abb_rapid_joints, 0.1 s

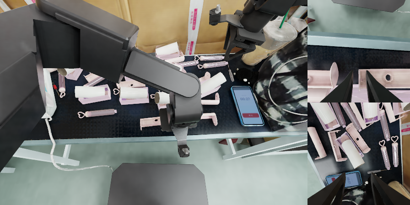R joints -96 45 107 -94 -82 30 65, 558 -195 193, 7 13 -99, 98 -17 5, 42. L joints 74 -1 -111 99 34 -62 -61, 387 -38 30, 18 3 -98, -14 99 0, 21. Torso joints 77. Base. Camera 217 24 484, 48 1 -88, 2 -100 0
T_ROB_R: MoveAbsJ [-95.7,45.3,107.2,-94.2,-81.6,30.4,64.9], vmax, fine, tool0;
T_ROB_R: g_MoveTo 42.0;
T_ROB_L: MoveAbsJ [73.8,-0.6,-110.8,98.5,33.5,-62.4,-60.7], vmax, fine, tool0;
T_ROB_L: g_MoveTo 21.1;
Set_torso [76.9];
Set_base [0.0,0.0,0.0];

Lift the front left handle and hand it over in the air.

T_ROB_R: g_MoveTo 42.8;
T_ROB_L: MoveAbsJ [73.8,-0.7,-110.8,98.5,34.1,-62.4,-60.7], vmax, fine, tool0;
T_ROB_L: g_MoveTo 22.1;
